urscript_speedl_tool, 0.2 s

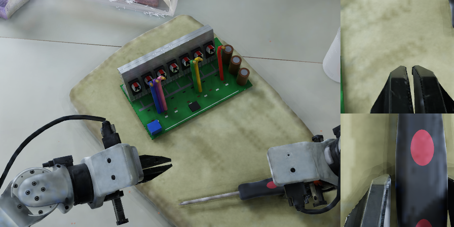R 171 618 157, -42 90 -7, -15 1 99, 27. L -9 559 171, 87 36 33, 27 19 -94, 0. Camera 682, 0 92 40, 100 0 0

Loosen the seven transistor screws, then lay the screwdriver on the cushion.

speedl(in_tool([0.033, -0.026, -0.009, 0.08, 0.04, 0.53]), a=5) # right
rq_move(186) # right
speedl(in_tool([-0.012, 0.001, 0.019, 0.00, 0.00, 0.00]), a=5) # left
rq_move(255) # left
